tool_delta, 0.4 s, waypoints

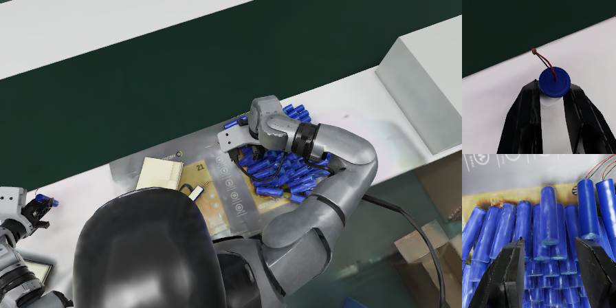R 43 676 276, -9 99 -4, -27 1 96, 39. L -466 710 160, 7 68 73, 100 -3 -7, 18. Camera 764, -2 93 37, 100 2 0

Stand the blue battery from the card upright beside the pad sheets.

R498501500499500501501 L499496496502500500482
